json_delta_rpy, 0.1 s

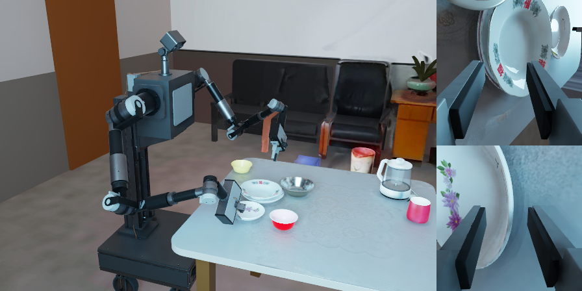R 567 -378 52, 22 61 -76, 0 -78 -63, 25. L 615 66 141, 1 -75 -66, -18 -65 73, 26. Base. Head 0 46. Camera 946 -1752 874, -31 89 -34, 95 33 0

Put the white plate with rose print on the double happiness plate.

{"right": {"position": {"x": 1.1, "y": 2.6, "z": -3.3}, "grip": 0.32}, "left": {"grip": 0.32}}
